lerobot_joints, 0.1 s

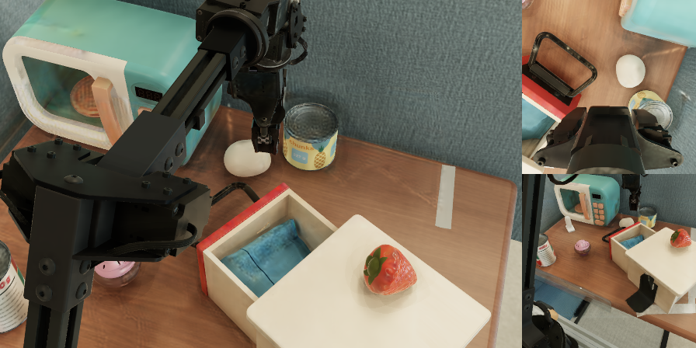R joints 1 35 -29 4 81 -108, 439 13 119, 2 2 -100, 96 27 3, 48. Camera 10 -153 596, 59 24 -77, 38 -93 0
{"j1.pos": 1.0, "j2.pos": 35.3, "j3.pos": -28.6, "j4.pos": 4.0, "j5.pos": 80.7, "j6.pos": -107.8, "grip.pos": 99}

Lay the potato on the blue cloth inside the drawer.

{"j1.pos": 2.9, "j2.pos": 38.9, "j3.pos": -32.6, "j4.pos": 3.7, "j5.pos": 81.6, "j6.pos": -109.3, "grip.pos": 100}
